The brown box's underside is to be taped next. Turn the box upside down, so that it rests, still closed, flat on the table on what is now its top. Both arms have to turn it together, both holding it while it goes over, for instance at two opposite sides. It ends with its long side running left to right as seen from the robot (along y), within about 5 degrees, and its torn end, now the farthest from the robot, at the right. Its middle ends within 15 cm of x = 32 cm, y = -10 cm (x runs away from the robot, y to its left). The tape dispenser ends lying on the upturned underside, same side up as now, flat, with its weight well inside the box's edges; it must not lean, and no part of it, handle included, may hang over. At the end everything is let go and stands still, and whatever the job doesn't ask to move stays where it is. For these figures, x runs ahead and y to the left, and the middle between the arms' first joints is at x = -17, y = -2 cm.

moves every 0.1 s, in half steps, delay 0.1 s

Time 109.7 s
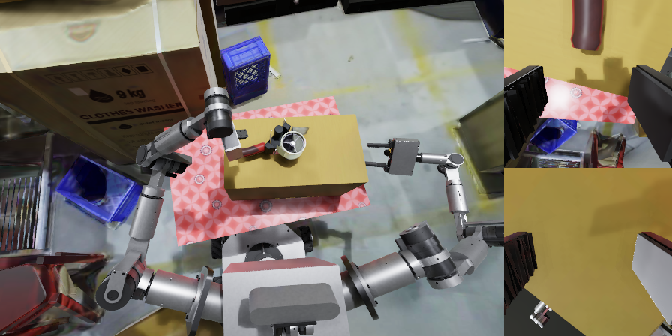C573 R614728331405526517504564423071e680705248 L480682320504600500530499405059e425650303

hold
hold
hold
hold
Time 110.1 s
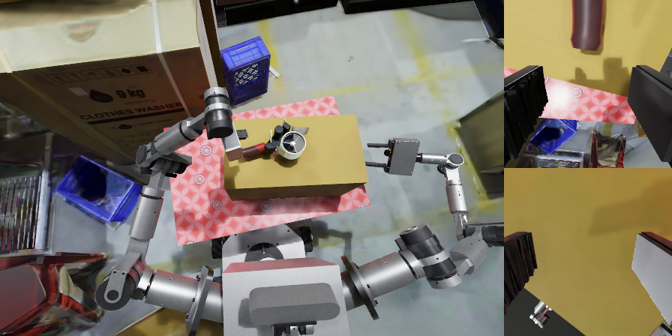C573 R614728331405526517504564423071e680705248 L480682320504600500530499405059e425650303

done
